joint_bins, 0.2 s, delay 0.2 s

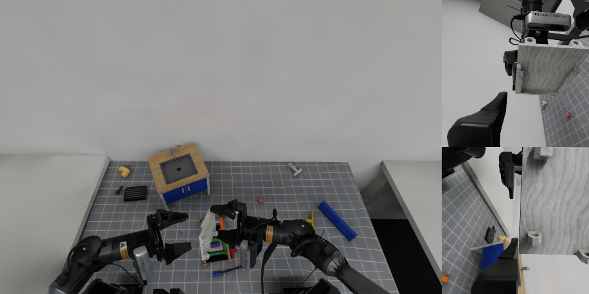R joints 35 59 -31 -74 -44 -8, 159 -11 354, 22 96 -16, 39 6 92, 83. L joints -18 45 -23 83 -57 -8, 124 67 365, 27 -96 -7, -38 -4 -92, 99. Camera -78 -27 965, 63 1 -78, 1 -100 0

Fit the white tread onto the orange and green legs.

128 128 129 128 128 128 111 95 131 126 110 157 139 254
